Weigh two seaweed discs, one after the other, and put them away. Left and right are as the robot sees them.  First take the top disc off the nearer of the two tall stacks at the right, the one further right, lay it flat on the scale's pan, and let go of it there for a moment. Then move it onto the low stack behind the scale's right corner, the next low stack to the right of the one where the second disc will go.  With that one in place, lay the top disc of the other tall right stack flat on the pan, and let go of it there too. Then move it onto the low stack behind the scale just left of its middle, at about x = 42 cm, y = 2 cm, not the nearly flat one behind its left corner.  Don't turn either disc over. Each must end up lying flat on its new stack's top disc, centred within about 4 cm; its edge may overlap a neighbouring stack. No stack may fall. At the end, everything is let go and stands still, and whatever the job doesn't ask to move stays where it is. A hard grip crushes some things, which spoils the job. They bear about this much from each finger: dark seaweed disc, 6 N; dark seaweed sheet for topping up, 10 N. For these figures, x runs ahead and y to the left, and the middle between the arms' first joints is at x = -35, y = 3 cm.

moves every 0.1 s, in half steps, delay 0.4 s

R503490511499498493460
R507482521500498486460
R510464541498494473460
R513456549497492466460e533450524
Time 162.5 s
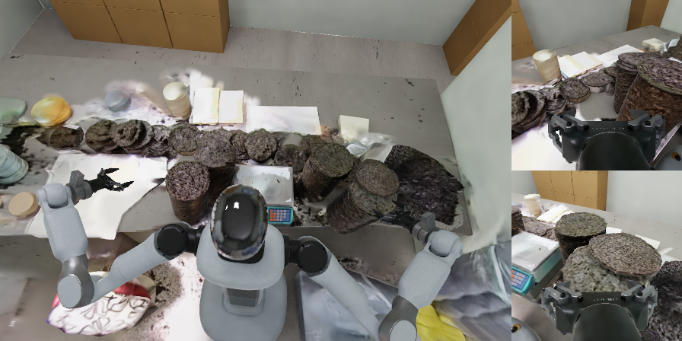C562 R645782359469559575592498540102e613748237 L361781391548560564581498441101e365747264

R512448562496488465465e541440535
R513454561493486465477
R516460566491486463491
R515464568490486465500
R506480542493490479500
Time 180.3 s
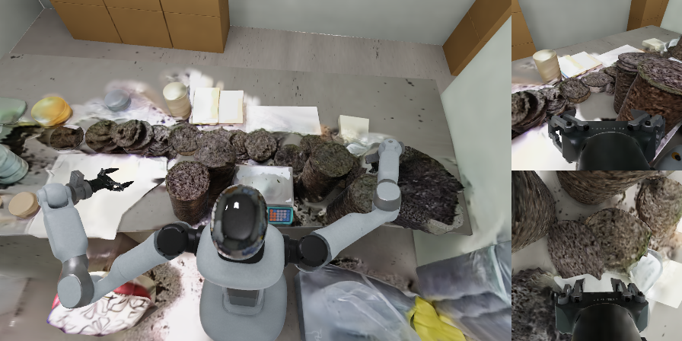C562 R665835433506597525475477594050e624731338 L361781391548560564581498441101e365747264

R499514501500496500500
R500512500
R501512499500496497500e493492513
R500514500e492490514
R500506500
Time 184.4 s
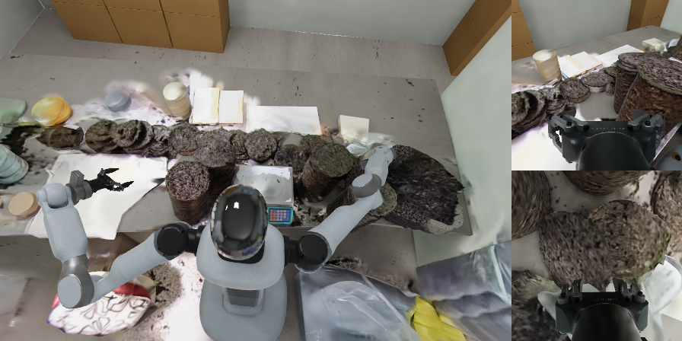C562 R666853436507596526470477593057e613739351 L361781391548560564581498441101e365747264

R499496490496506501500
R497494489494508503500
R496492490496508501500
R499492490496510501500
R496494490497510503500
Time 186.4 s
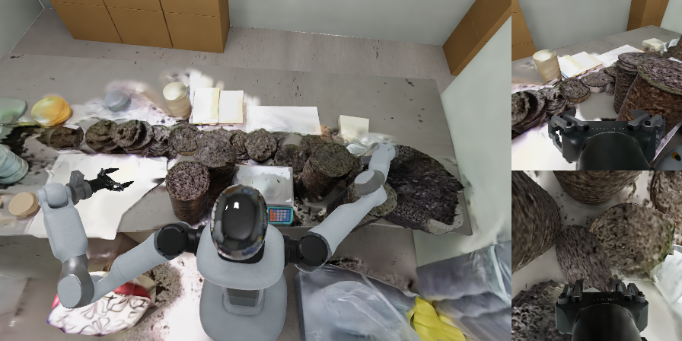C562 R665847427506599513490487599049e613732351 L361781391548560564581498441101e365747264

R497498486
R494498489496500501491
R493496487493500501491
R496494487493500501493
R493496490
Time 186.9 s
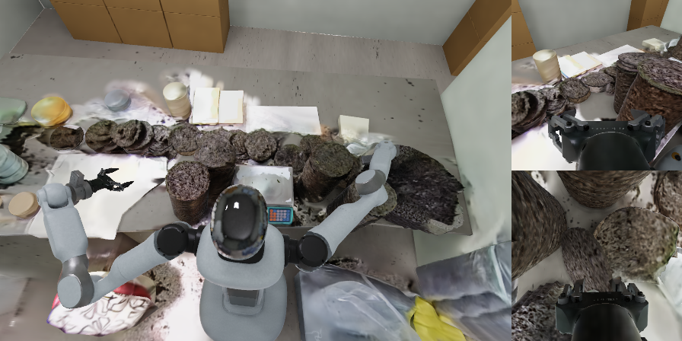C562 R664846425505599510489490599049e614731351 L361781391548560564581498441101e365747264

R491498492496498501500
R494496489e494496506
R497496489496500501500
R497496486493500501500
R497496489493500501500
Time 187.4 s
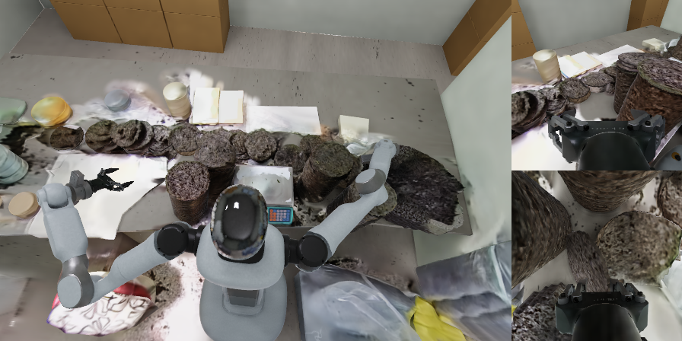C562 R662844423504600506489494599041e613730351 L361781391548560564581498441101e365747264

R497498489
R494498489494500500500
R497498486
R499498490493504499488
R499496487489506500488
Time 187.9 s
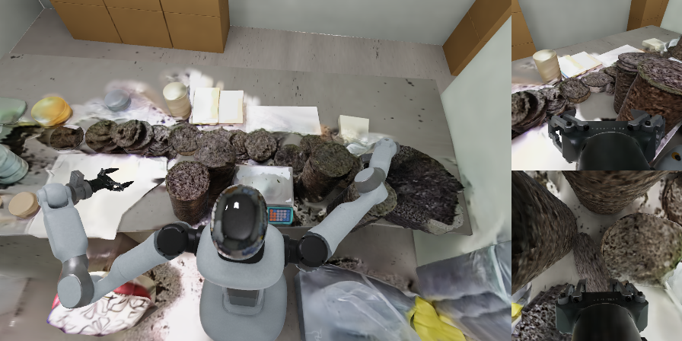C562 R661843421503600502490498599041e613730352 L361781391548560564581498441101e365747264

R499498493492504500491
R500500494496502499500
R500498489496504499500
R499498484494504500500
R499498484494502500500
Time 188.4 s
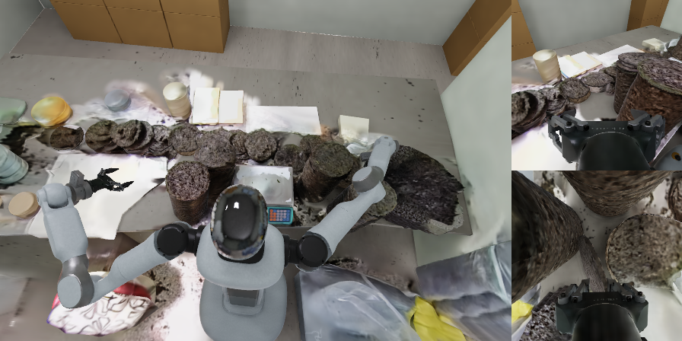C562 R660842418503600496492505600030e611730354 L361781391548560564581498441101e365747264

R500498489494502500500
R499498487
R500498489497502500500
R500498483494504500500
R503498483493504499500
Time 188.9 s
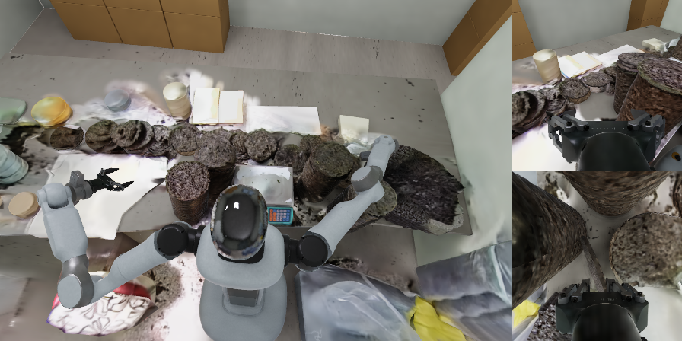C562 R660841415503600491495509599029e611731354 L361781391548560564581498441101e365747264

R501500487
R499502493
R500502494
R503500494
R503500494
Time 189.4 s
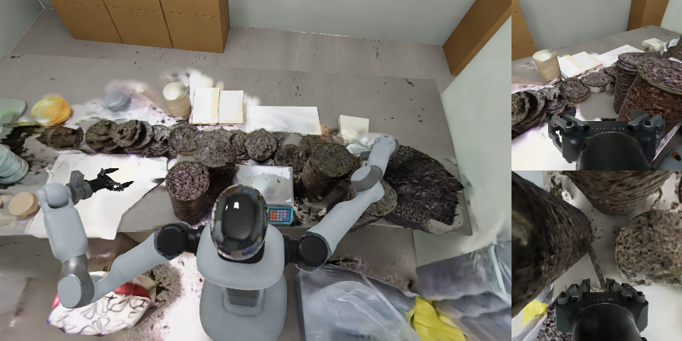C562 R660840413504599488498512599029e611731354 L361781391548560564581498441101e365747264

R504500496e496504504
R503500497e494504506
hold
hold
hold
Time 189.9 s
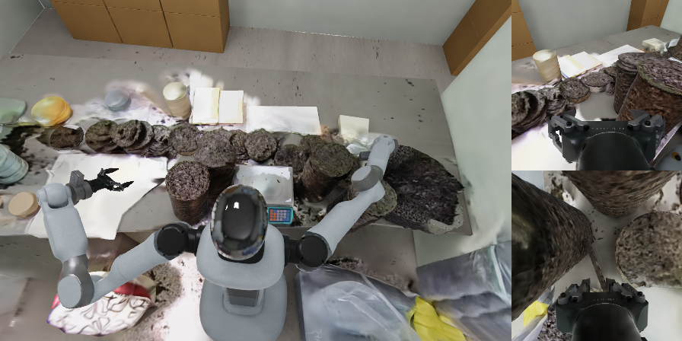C562 R660840413503599488498513599029e611730354 L361781391548560564581498441101e365747264

hold
hold
hold
hold
R504500501500490500500
R509500503500480500500
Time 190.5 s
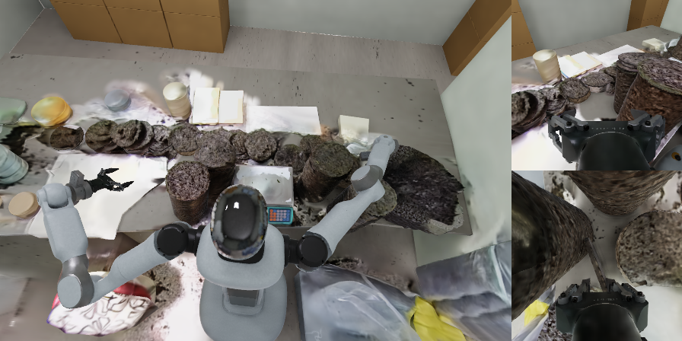C562 R660840412504599487498513599029e610730355 L361781391548560564581498441101e365747264

R510500501501476499500
R508500500503476497500
R507500496501478499500
R508500494500478500500
R510500496501476499500
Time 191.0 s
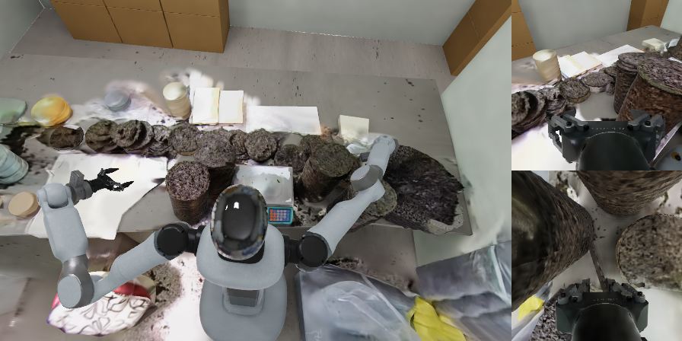C562 R661840413505599488488512599029e610729355 L361781391548560564581498441101e365747264

R511500497501476499500
R504502499500486500488
R500502503500498500488
R500502506500500500491
R500502503
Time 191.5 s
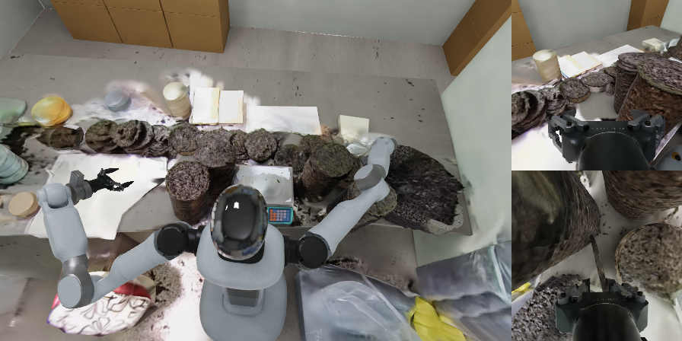C562 R663840414508599492467510594029e612724353 L361781391548560564581498441101e365747264

hold
hold
hold
R500500503500494500500
R499500504500488500500
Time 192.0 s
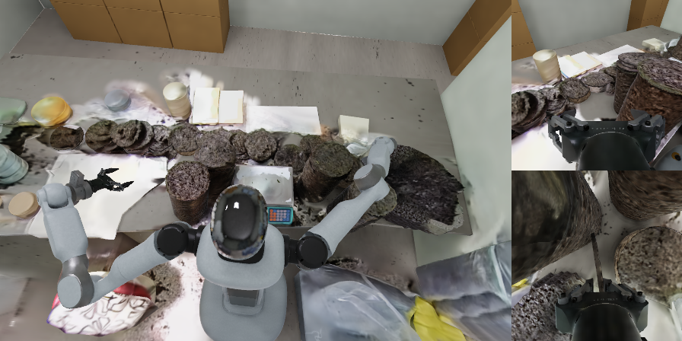C562 R663840415508599493463510592018e612724354 L361781391548560564581498441101e365747264

R499500504499492499493
R499500501499498499493
R500500500500500500495
hold
hold
R503500497
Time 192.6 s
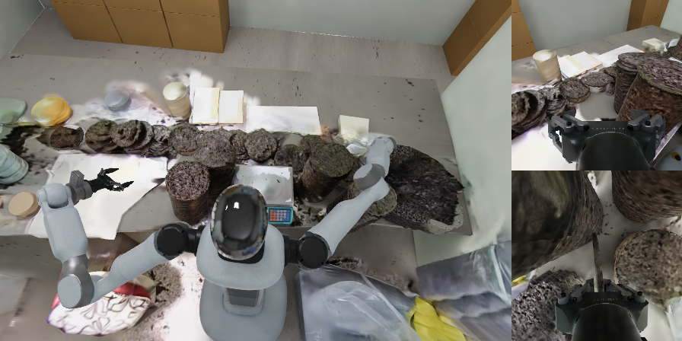C562 R662840416509599493458510590012e611724354 L361781391548560564581498441101e365747264

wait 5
R500496503
R499492504
R497488506
R494486509
R496492507
R496498504
R496500504
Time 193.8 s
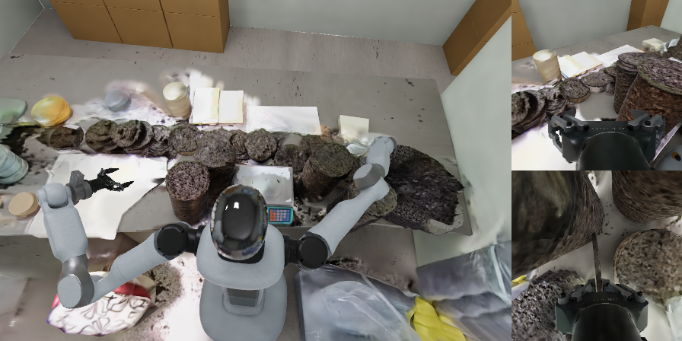C562 R663839416509599493459510591011e611724354 L361781391548560564581498441101e365747264

R496500504
R496500504
R496500504
R497500503
hold
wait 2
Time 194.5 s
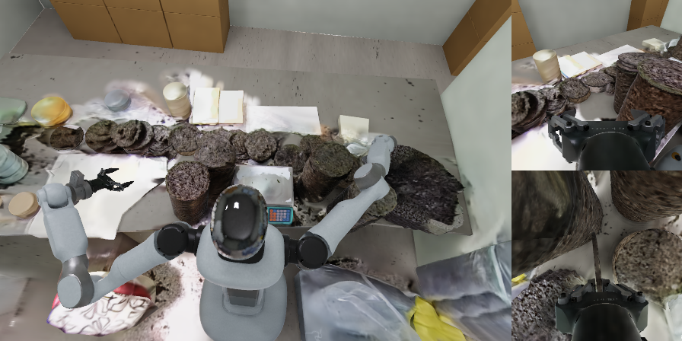C562 R662838416509599493459510591011e611723354 L361781391548560564581498441101e365747264

R500500500500500500504
hold
hold
hold
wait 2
R501504499500496500500
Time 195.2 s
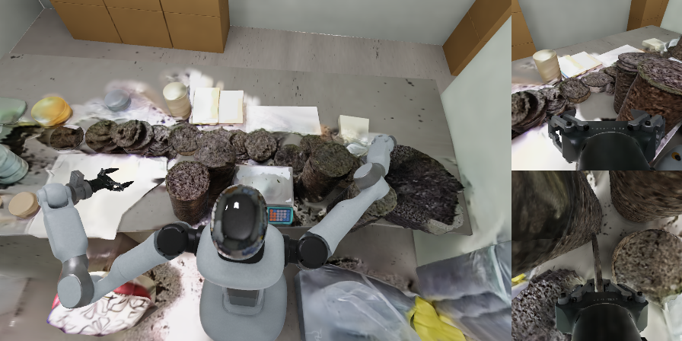C562 R662838416509599493459510591014e611723354 L361781391548560564581498441101e365747264

R501508499500494497500
R501508496
R501508496500494500500
R506508497501492499500
R506506494
R503502494
R504498499
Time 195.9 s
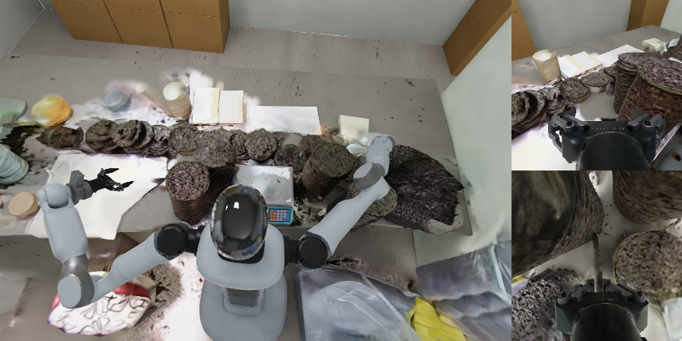C562 R662840417510599493456510589014e611723354 L361781391548560564581498441101e365747264

R504498499
R503498497
R503498497
R503500497
hold
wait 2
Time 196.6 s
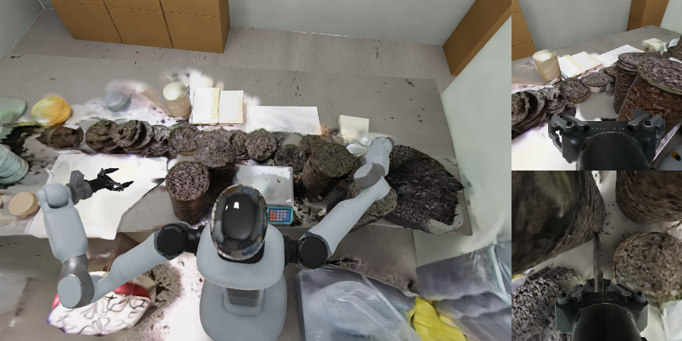C562 R662841416510599494453510588014e611723354 L361781391548560564581498441101e365747264

hold
hold
R500500500500500500495
R501500501500500500495
hold
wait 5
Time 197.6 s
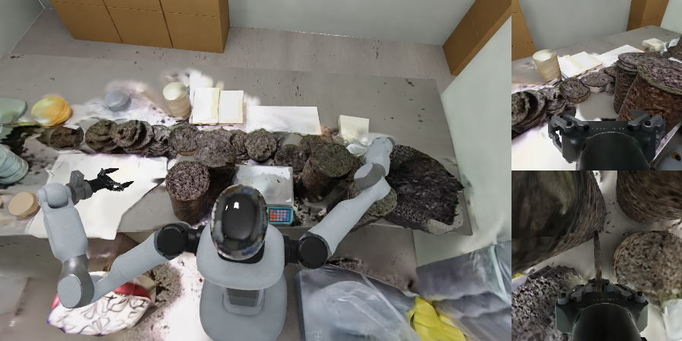C562 R663840416511599494453510588010e611722354 L361781391548560564581498441101e365747264

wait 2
R499494501
R497490503
R497486506
R500486506
R500490506
R501494504
R500496503
R500498503
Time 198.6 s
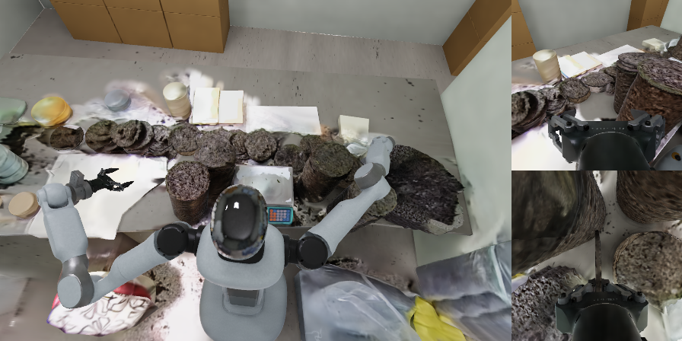C562 R663839416511599494453511588010e611722354 L361781391548560564581498441101e365747264

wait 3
R497482506500502500500
R496464510500506500500
R493442516503510500500
R493432516504512501500
R501420510506516506500
R511416503504522507500
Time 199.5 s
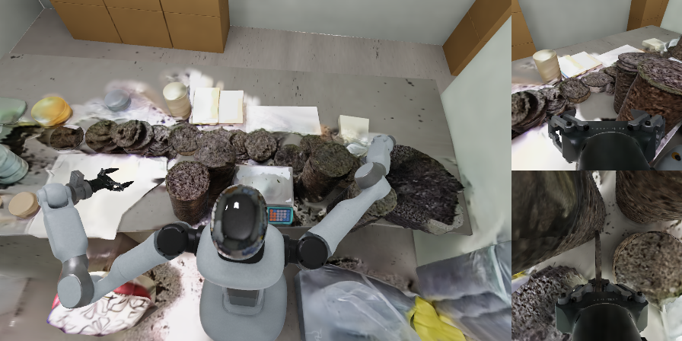C562 R662835417510599493455511589010e612720353 L361781391548560564581498441101e365747264

R527412496507528510500e524490470
R534414494510530513500e527496467
R538416490516534513500
R540416491517532511500
R537416488518530510500
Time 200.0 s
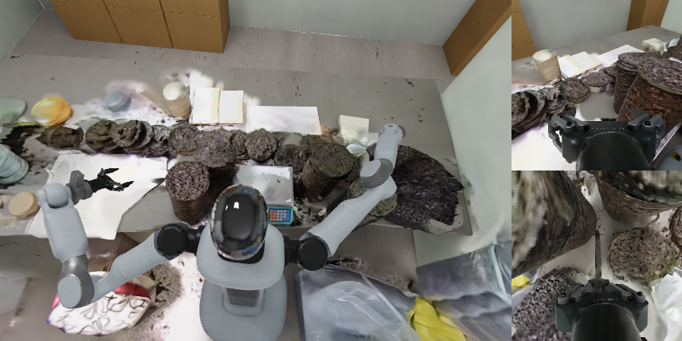C562 R663816418505600494469507595010e614713349 L361781391548560564581498441101e365747264

R537418488518532507500
R524416493520530506500
R513418499524526504500
R496422507527520501500
R482428513530516498500
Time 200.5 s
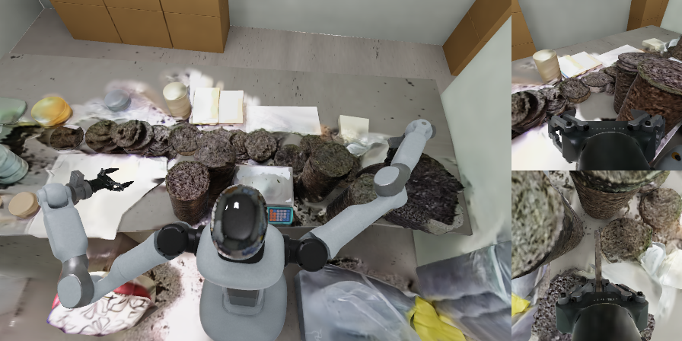C562 R672795416496600509498491600010e621707338 L361781391548560564581498441101e365747264

R456436527534510497500
R439442533534504497500
R429460534531498497500
R429470537527494496500
R437482530523494497500
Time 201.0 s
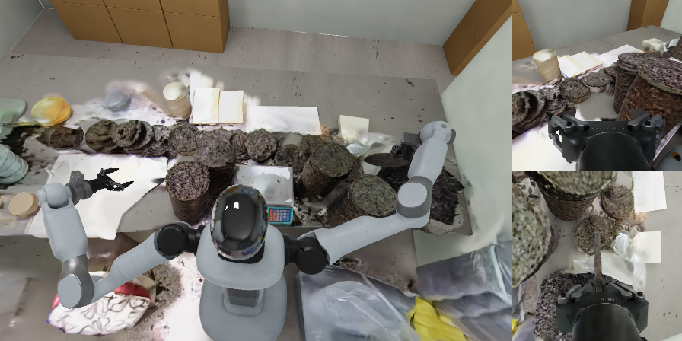C562 R672776420501594535517465592010e627698318 L361781391548560564581498441101e365747264

R437484533521492498500
R435486534521492498500
R434486536523490497500
R431484536523490497500
R431486536523492497500
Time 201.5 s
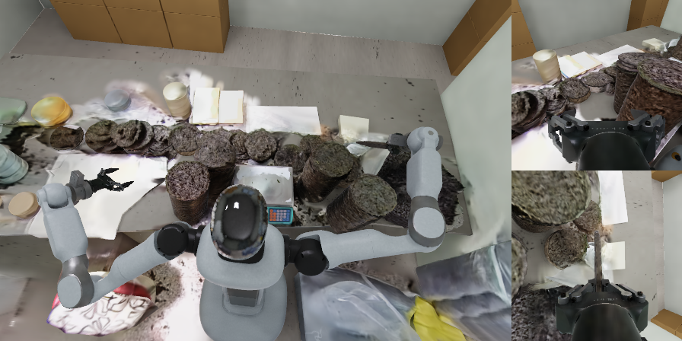C562 R657767430503583556513444582010e631700302 L361781391548560564581498441101e365747264

R432484537523492497500
R434486536523492497500
R434488536523492497500
R434492533521490498500
R458498517511494500500
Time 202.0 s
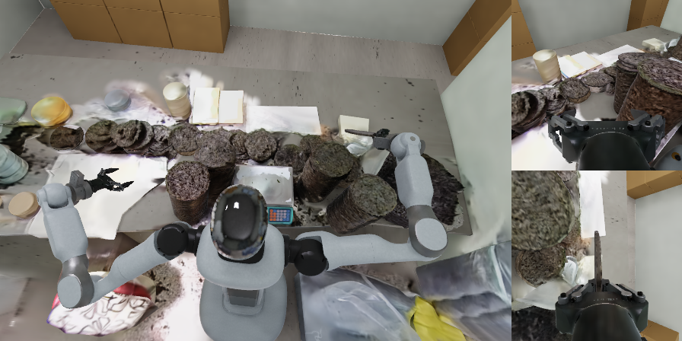C562 R643763439502570571506429570010e633704297 L361781391548560564581498441101e365747264

R466498514510496499500
R466494520513496499500
R462498519511496500500
R470500516508498500500
R473498513507496499500
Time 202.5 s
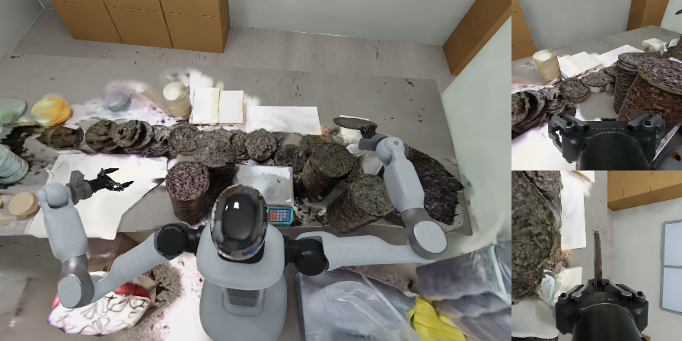C562 R629758448499556583501417556010e634707296 L361781391548560564581498441101e365747264

R483500506
R487500504503498500500
R487500507504498499500
R486500506
R487500504503498500500
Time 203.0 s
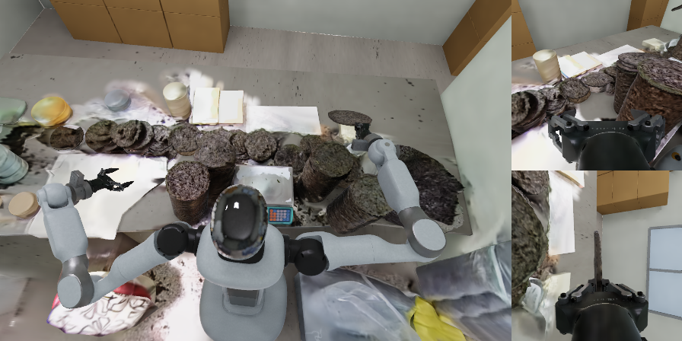C562 R623757451497549587499413549010e634707297 L361781391548560564581498441101e365747264

R487498507506498500500
R489502506
R489504503
R492500503
R494502500
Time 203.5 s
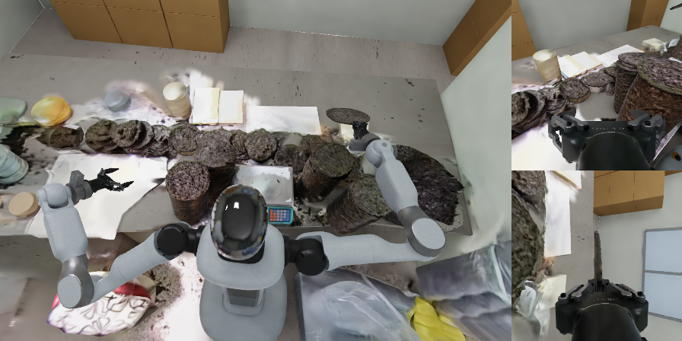C562 R620756453496546589498411546010e634707297 L361781391548560564581498441101e365747264

hold
hold
hold
hold
R483504486503494500500
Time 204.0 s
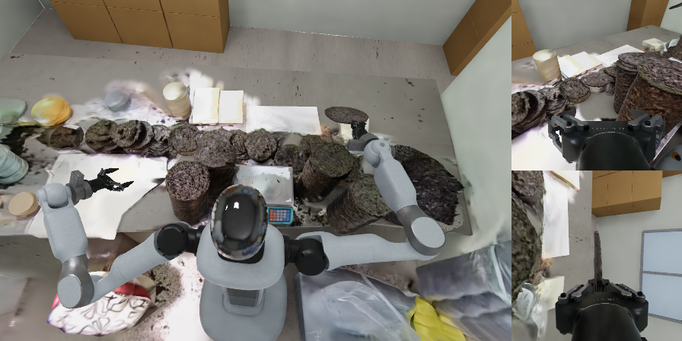C562 R619756454496545589498411545010e634708297 L361781391548560564581498441101e365747264

R466506472506488500500
R450510459507484501500
R442512454507480501500
R438512452506480503500
R462506471503488503500
R462504471504488501500
R452506461506484500500
R440512452506480503500
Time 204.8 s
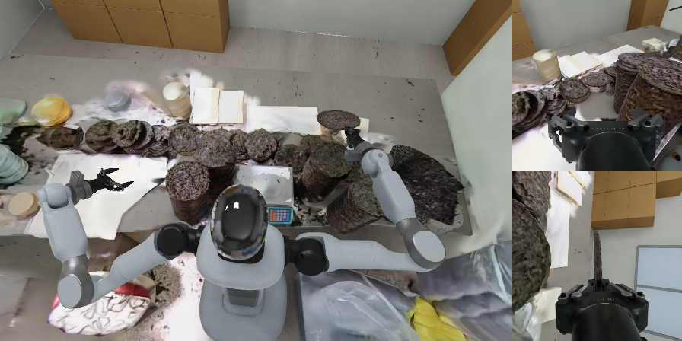C562 R609758446485541590492409540010e635716289 L361781391548560564581498441101e365747264

R459506468506486503500
R460504469506486503500
R449504461506482503500
R440508452506480503500
R460504466504488501500
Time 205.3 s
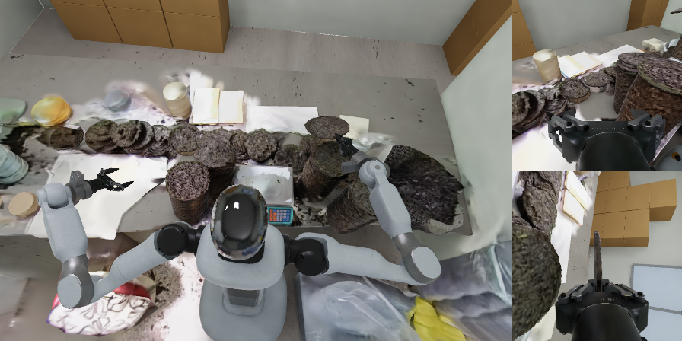C562 R597760436472537589488407535010e635728281 L361781391548560564581498441101e365747264

R460508466504488501500
R450510459506484503500
R442516454506482506500
R462510468506488503500
R462514468504490501500
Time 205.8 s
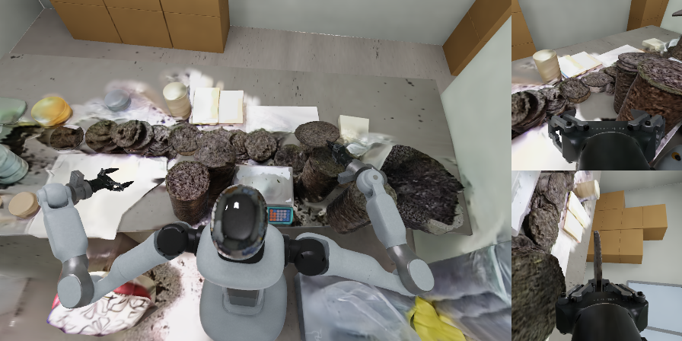C562 R586762427460533586485405529010e633738274 L361781391548560564581498441101e365747264

R453520462506490503500
R443526452506488506500
R460522466501490504500
R462524468501492504500
R456530462506492503500
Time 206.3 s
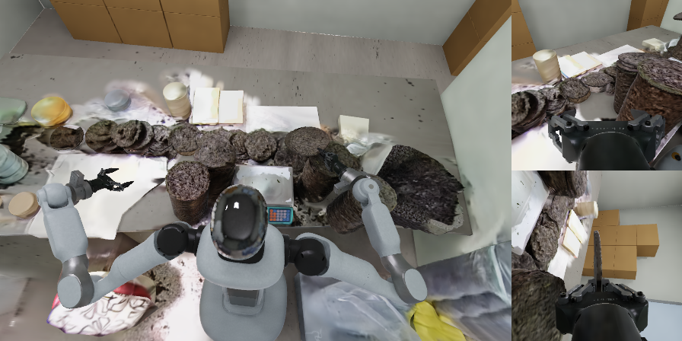C562 R573765417449527582484404522010e629747267 L361781391548560564581498441101e365747264

R446540452504492504500
R462528468501494504500
R463530469503496506500
R459538465504496504500
R450550456503496506500
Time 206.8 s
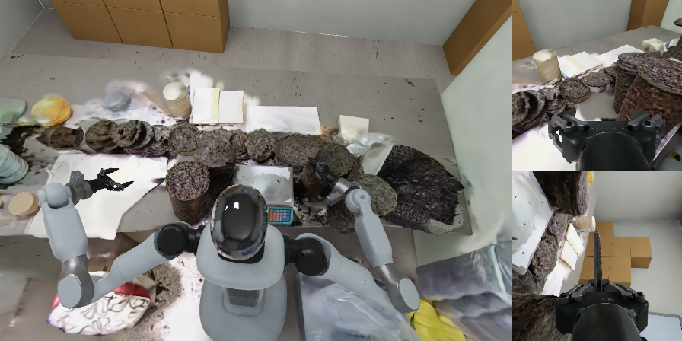C562 R564771409443522579485403517010e625753260 L361781391548560564581498441101e365747264

R466532469503498506500
R467536470503500506500
R464544468504500504500
R457556461503500506500
R470538473
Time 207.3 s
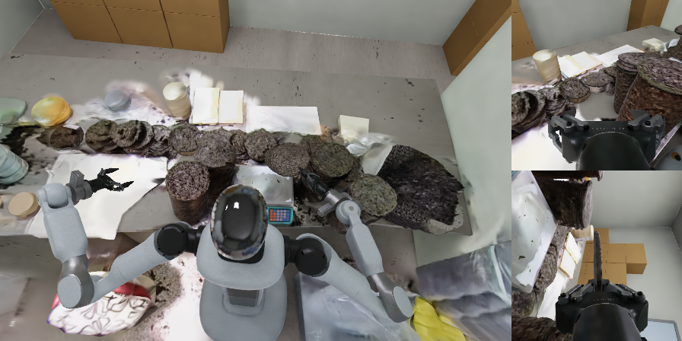C562 R554779401439517578488402513010e619758253 L361781391548560564581498441101e365747264

R472540475501504504500
R469548472504506504500
R460562463503506508500
R474544475501504507500
R476546476501504504500
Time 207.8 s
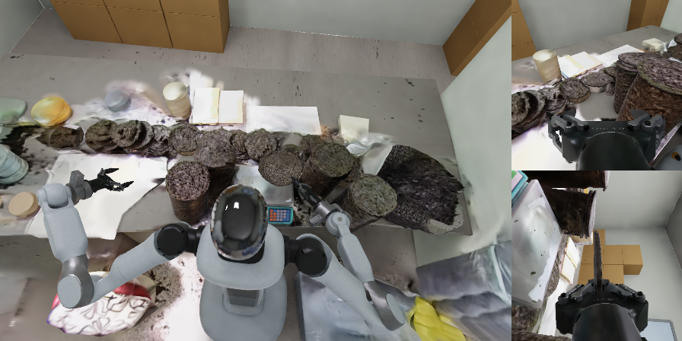C562 R547789394440513579490401509010e613762246 L361781391548560564581498441101e365747264

R473552473506506503500
R466564466503506506500
R476548476500504506500
R477546477501504504500
R473554473503506503500
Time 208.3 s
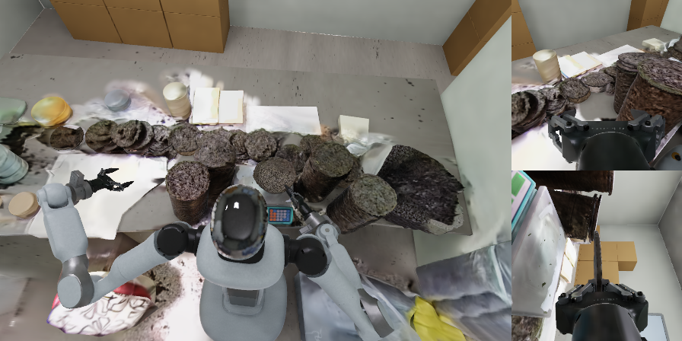C562 R540799387443506582494400504010e605767240 L361781391548560564581498441101e365747264

R466566466503508506500
R477544477501504504500
R482550482500504503500
R482552485
R477560480500502503500
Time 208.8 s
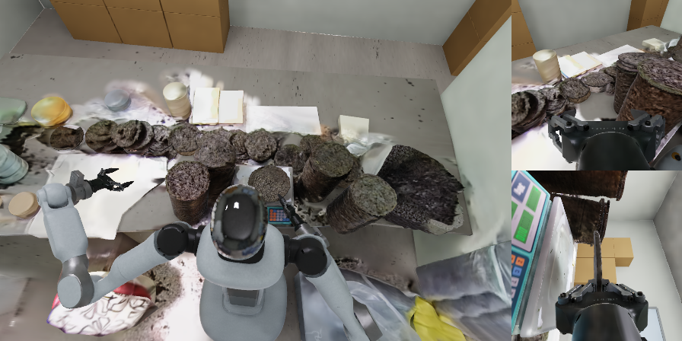C562 R533812380447501585497400500010e597772236 L361781391548560564581498441101e365747264

R486548489
R491542494501502501500
R494534497
R494530497
R497518497
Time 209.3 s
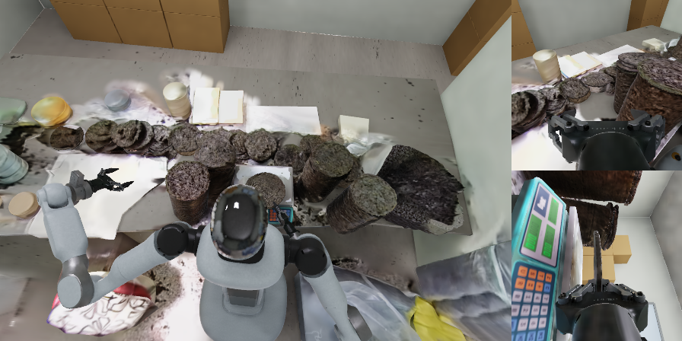C562 R528824376449499586499400498010e590777235 L361781391548560564581498441101e365747264

R499514499
R497512500
R497514500
R497514500
R497514500
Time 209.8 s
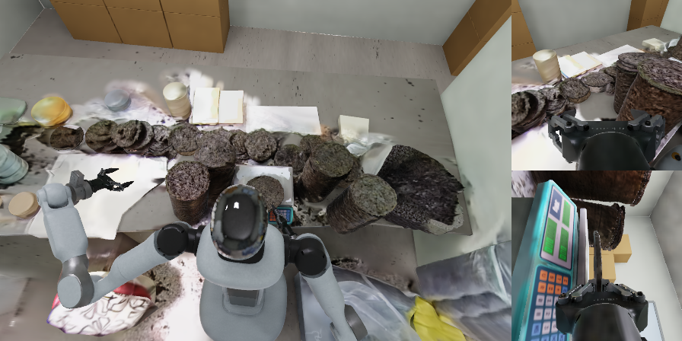C562 R527830375450498587500400498010e588780236 L361781391548560564581498441101e365747264

R497514500
R497510500
R497506500500500500521
R497502500500500500521
R497502500500500500515
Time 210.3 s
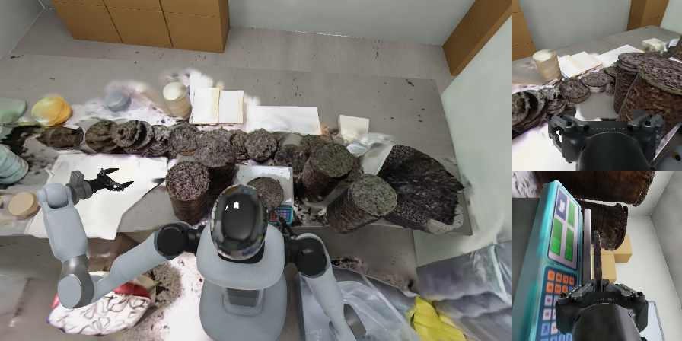C562 R527834375450498587500400498010e587781237 L361781391548560564581498441101e365747264

hold
hold
hold
hold
hold
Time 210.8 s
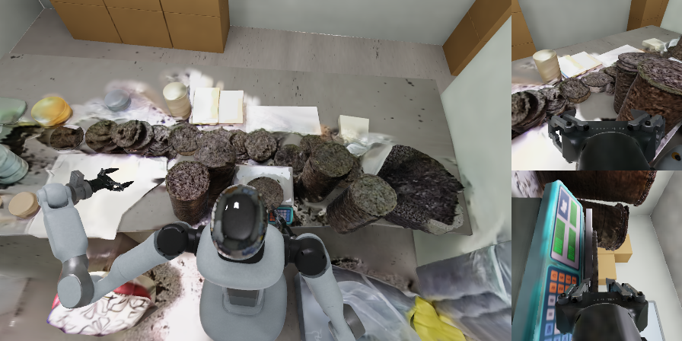C562 R527834375450498587500400497030e587782238 L361781391548560564581498441101e365747264

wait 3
Re527494513
Re551488528
Re564484538
Re565484542
Re568482551
Re571480556
R503504497e571478562
R504504496e571478568
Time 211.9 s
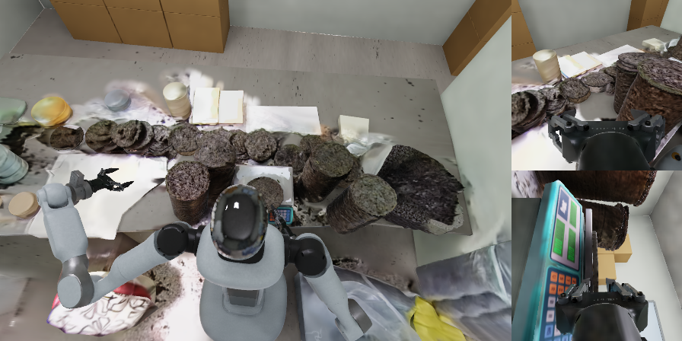C562 R526834375450497587500400497030e596780243 L361781391548560564581498441101e365747264

R506506497e568476573
R506506497e565476576
R508506497e560476579
R510508496e557474582
R510508496e551476585
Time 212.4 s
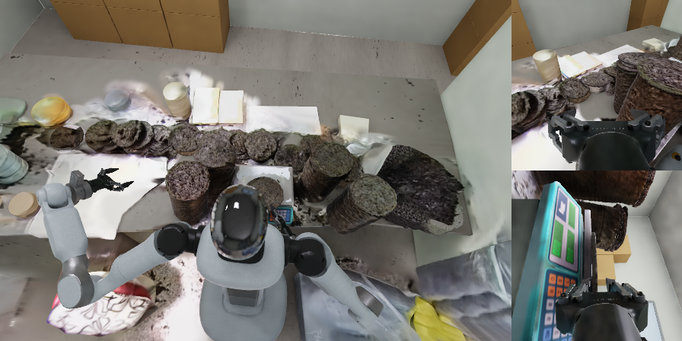C562 R526834375450497586501400497030e607778253 L361781391548560564581498441101e365747264

R511508497e547476586
R511508497e543474590
R513508499e539474592
R513508496e533474595
R514506497e530474600
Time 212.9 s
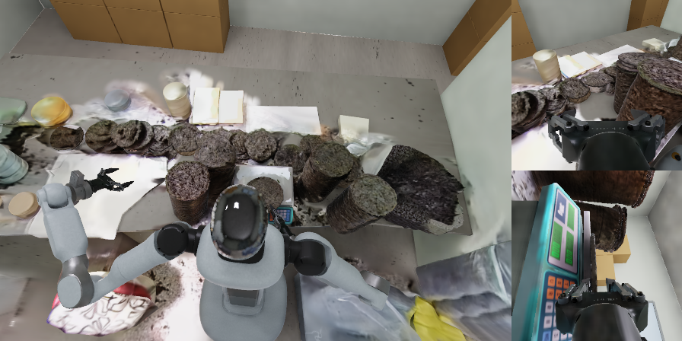C562 R525833375450497586501400497030e617774268 L361781391548560564581498441101e365747264

R513506499e527474609
R513506499
R510506499
R511504500e512486554
R511504500e510486552
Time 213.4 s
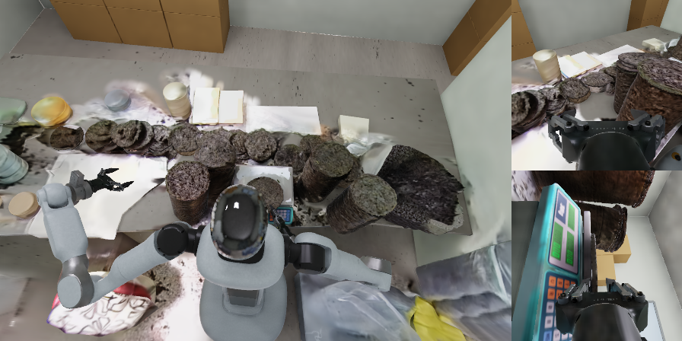C562 R525834375450497586501400497030e623772283 L361781391548560564581498441101e365747264

R508504500
R510504499
R508502500
R504502499
hold
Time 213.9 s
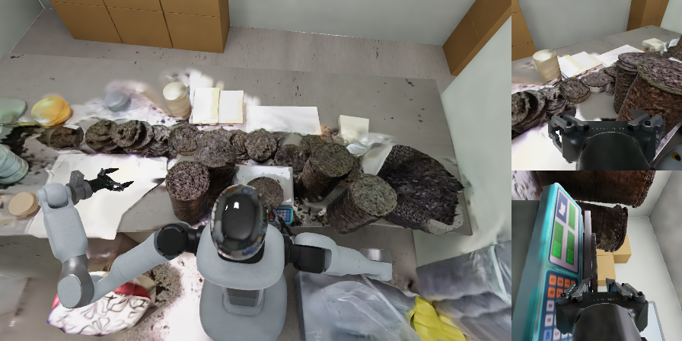C562 R526834375449497586501400497030e624770290 L361781391548560564581498441101e365747264

hold
hold
hold
hold
hold
